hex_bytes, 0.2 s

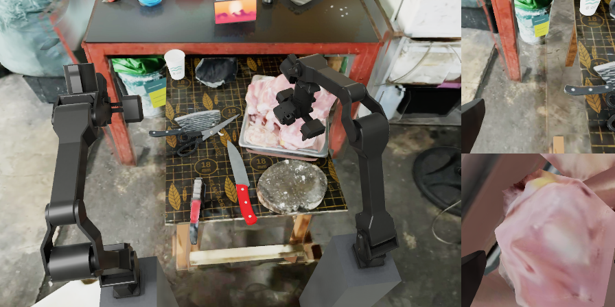R 206 869 747, 0 100 -1, -43 1 90, 86. L -303 659 628, -9 66 74, 99 1 12, 86. Camera 941, 0 80 60, 100 0 0

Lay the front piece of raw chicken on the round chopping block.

8037FC85D80580083F000800800800800800800000
